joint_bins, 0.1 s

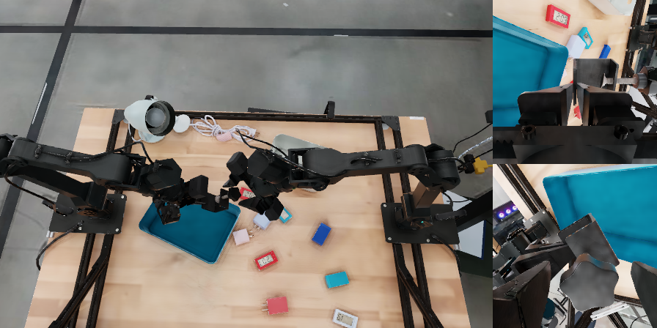R joints 2 105 90 -31 1 123, -8 50 234, 1 71 -70, -53 -59 -61, 59. L joints -2 64 44 -25 -2 87, -13 134 186, -1 -70 -72, 1 -72 70, 4. Camera -302 10 1039, 42 2 -91, 3 -100 0

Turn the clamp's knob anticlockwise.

128 128 128 128 128 177 190 128 128 128 128 128 128 0
